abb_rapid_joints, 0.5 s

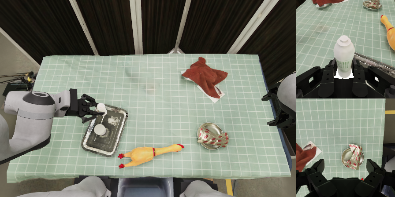R joints -9 -32 -18 -146 -10 114 26, 328 -433 298, -2 1 -100, -100 3 2, 85. L joints 5 -7 15 -158 -61 124 100, 363 224 136, 16 -73 -66, -97 -22 1, 28. Camera 139 -6 848, 37 1 -93, 4 -100 0
T_ROB_R: MoveAbsJ [-9.4,-31.8,-17.6,-146.0,-9.8,113.8,26.2], vmax, fine, tool0;
T_ROB_R: g_MoveTo 84.9;
T_ROB_L: MoveAbsJ [5.2,-6.8,14.5,-158.3,-60.7,124.2,99.6], vmax, fine, tool0;
T_ROB_L: g_MoveTo 27.9;

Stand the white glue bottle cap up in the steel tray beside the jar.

T_ROB_L: MoveAbsJ [7.6,8.6,18.0,-152.4,-67.3,116.3,114.8], vmax, fine, tool0;
T_ROB_L: g_MoveTo 0.2;
